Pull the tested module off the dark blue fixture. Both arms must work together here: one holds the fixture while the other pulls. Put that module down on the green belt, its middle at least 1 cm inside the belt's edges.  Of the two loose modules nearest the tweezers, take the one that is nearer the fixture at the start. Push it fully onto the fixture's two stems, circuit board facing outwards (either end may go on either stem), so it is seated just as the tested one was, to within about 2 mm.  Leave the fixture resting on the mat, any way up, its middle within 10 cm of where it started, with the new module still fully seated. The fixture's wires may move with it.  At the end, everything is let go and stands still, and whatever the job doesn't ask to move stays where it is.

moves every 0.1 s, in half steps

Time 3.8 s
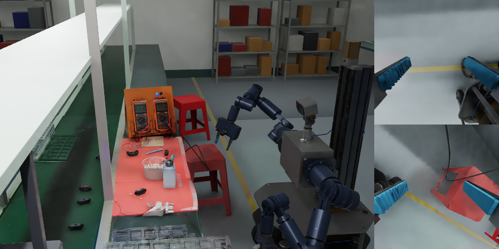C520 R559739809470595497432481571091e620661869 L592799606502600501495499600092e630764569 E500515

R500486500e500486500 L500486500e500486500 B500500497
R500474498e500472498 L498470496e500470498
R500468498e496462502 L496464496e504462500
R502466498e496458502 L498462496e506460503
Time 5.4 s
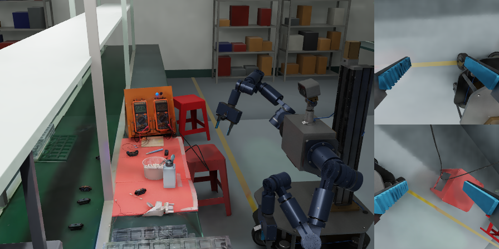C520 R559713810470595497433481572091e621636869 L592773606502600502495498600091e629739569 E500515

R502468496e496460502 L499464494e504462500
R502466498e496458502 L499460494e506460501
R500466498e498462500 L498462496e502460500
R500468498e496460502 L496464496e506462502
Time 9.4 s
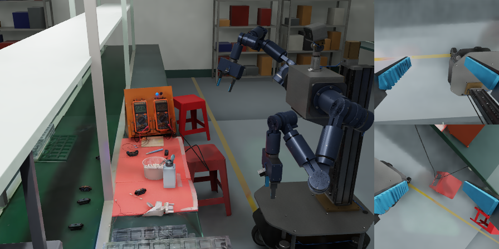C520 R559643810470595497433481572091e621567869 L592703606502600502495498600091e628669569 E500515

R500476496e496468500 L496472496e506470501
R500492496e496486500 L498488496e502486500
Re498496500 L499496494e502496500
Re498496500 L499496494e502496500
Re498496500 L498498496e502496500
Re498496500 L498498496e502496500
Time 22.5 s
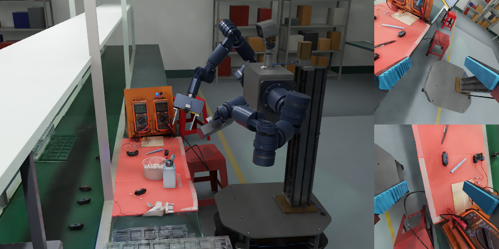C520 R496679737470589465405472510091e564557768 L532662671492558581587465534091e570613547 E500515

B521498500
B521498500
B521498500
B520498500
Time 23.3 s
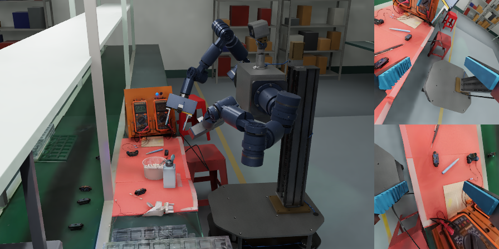C520 R486679737470589465405472510091e554557767 L522662671492558581587465534091e560613546 E500515

B521498500
B521498500
B521498500
B520498500
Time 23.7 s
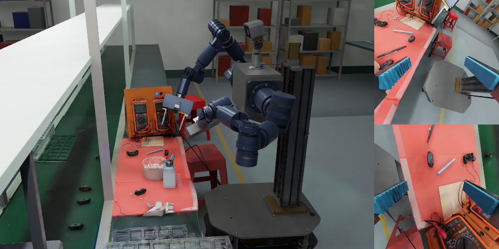C520 R481679737470589465405472510091e549557767 L517662670492558581587465534091e555613546 E500515

B520498500
B520498500
B521498500
B521498500
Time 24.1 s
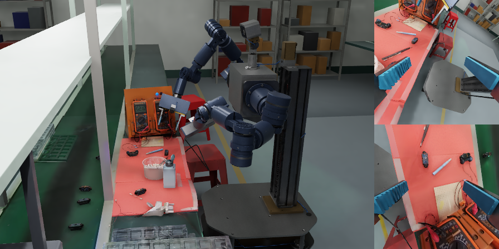C520 R476679736470589465405472510091e545557767 L513662670492558581587465534091e551613546 E500515

B521498500
B521499500
B521499500
B520498500
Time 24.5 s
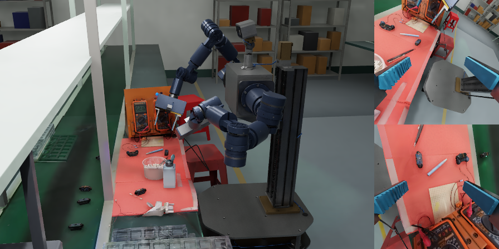C520 R471679736470589465405472510091e540557767 L508662670492558581587465534091e546613545 E500515

B520498500
B520498500
B520498500
B521498500
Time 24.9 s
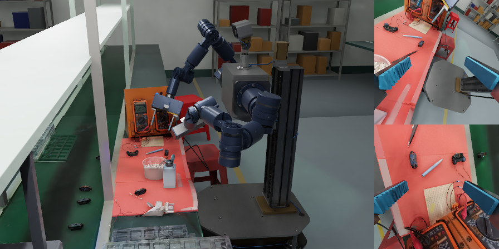C520 R467679736470589465405472510091e535557766 L503662669492558581587465534091e541613545 E500515

B521498500
B521498500
B521498500
B521498500
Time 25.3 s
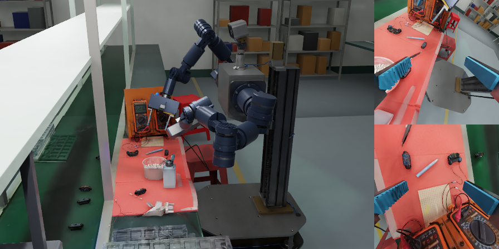C520 R462679735470589465405472510091e530557766 L498662669492558581587465534091e536613545 E500515

B521498500
B520498500
B520498500
B520498500
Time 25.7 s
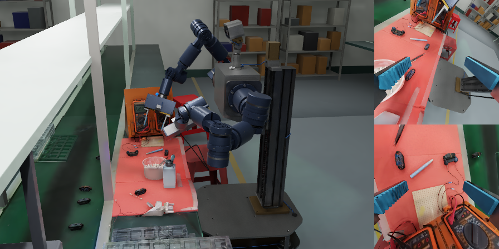C520 R457679735470589465405472510091e525557766 L493662669492558581587465534091e531613544 E500515

B520498500
B521498500
B521498500
B521498500
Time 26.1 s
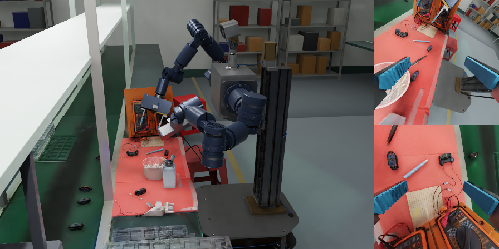C520 R452679735470589465405472510091e520557765 L488662669492558581587465534091e526613544 E500515

B521498500
B521498500
B521498500
B521498500
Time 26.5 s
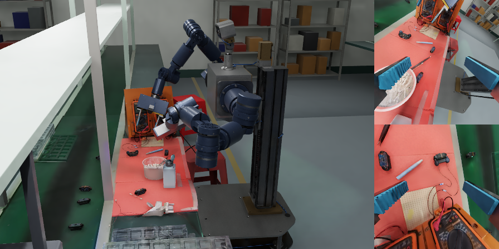C520 R447679734470589465405472510091e515557765 L483662668492558581587465534091e521613544 E500515

B520498500
B520498500
B520498500
B520499500
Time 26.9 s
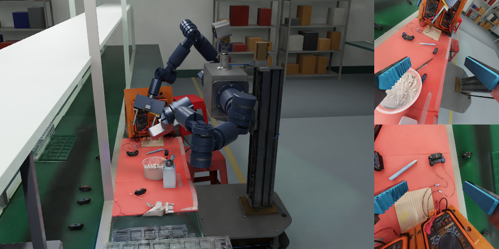C520 R442679734470589465405472510091e510557765 L478662668492558581587465534091e516613543 E500515

B521499500
B521498500
B521498500
B521498500
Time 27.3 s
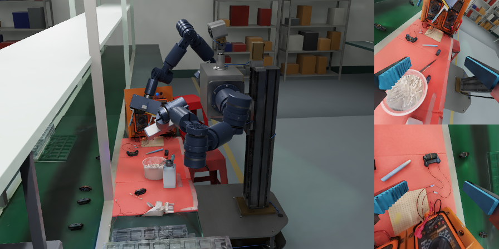C520 R437679734470589465405472510091e506557764 L473662668492558581587465534091e512613543 E500515

B521498500
B520498500
B520498500
B515498500
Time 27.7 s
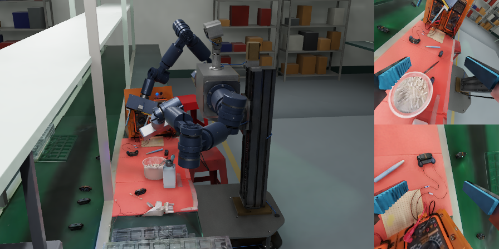C520 R432679733470589465405472510091e501557764 L469662667492558581587465534091e507613543 E500515

B511499500
B506499500
hold
hold
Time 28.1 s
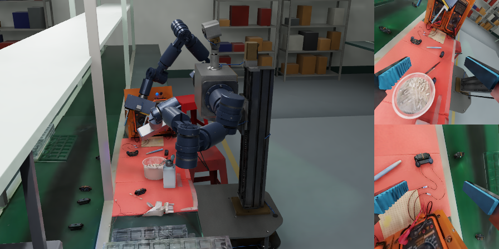C520 R431679733470589465405472510091e499558764 L467662667492558581587465534091e505613543 E500515

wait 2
R500500494500496498500e496500500
R500502480500494496500e490506497
R501506462499490494500e484512495
R502512446499484492500e475520492
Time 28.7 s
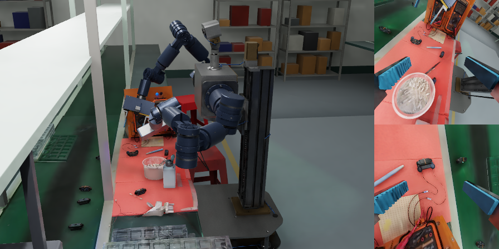C520 R431680727475589463403475505091e497560763 L467662667492558581587465534091e505613543 E500515

R507518436499482488500e469526489
R515524437503480486500e465532487
R519530441507478485500e463536487
R520534450509478483500e461542487
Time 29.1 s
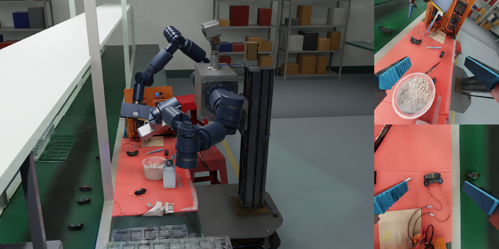C520 R433685714490592462401486491091e490566761 L467662667492558581587465534091e505613543 E500515

R521538462513478483500e461546485
R518540475519482488500e465548485
R511540489523486490500e469548485
R502538498525488494500e471550486
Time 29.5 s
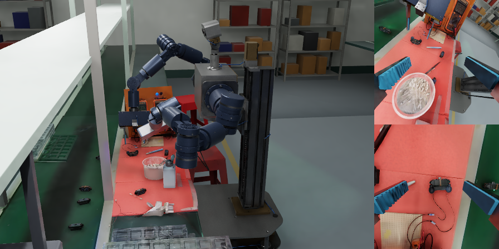C520 R436693709502597476402497479091e482576758 L467662667492558581587465534091e505613543 E500515

R496534506524492498500e475546488
R489528511524494500500e479542490
R485522513522498502500e483540491
R483516513518500503500e489530493
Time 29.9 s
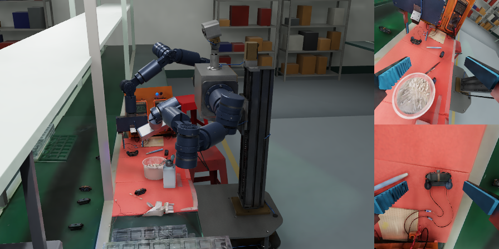C520 R433698711502600492403500476091e478585755 L467662667492558581587465534091e505613543 E500515

R485510511512500505500e492522495
R492506505508500503500e496512498
Re498506498
hold
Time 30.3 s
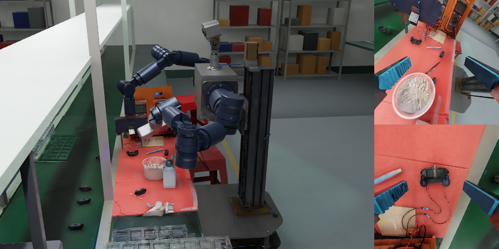C520 R431699712500600497403500476091e477588755 L467662667492558581587465534091e505613543 E500515

hold
hold
hold
R500504502500500500487 L484502505498502506481
R500510502500500500487 L469502509497504512481
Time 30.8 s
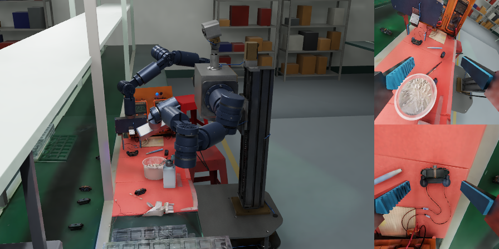C520 R431700712501600497403500476081e477588755 L465662668491558581588467534077e503612544 E500515

R500516500500502500495 L440502521494508522494
R500520500 L417504529490510529500
R500522502e485506511 L413504531487512531500
R500522502e483506513 L411504531487514531500
